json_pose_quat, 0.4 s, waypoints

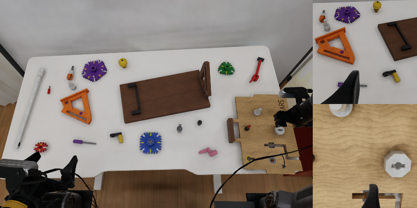R 275 -429 119, 2 -1 -100, -1 -100 1, 58. L 109 291 321, 83 -9 -55, -8 -100 4, 100. Camera 14 -10 873, 41 6 -91, 2 -100 -6
{"right": {"position": [0.275, -0.429, 0.119], "rotation": [0.006, 1.000, -0.005, 0.010], "gripper": 0.058}, "left": {"position": [0.109, 0.291, 0.321], "rotation": [0.036, 0.879, -0.027, 0.474], "gripper": 0.100}}

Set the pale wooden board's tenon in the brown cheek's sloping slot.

{"right": {"position": [0.278, -0.437, 0.045], "rotation": [-0.003, 1.000, -0.011, -0.002]}}
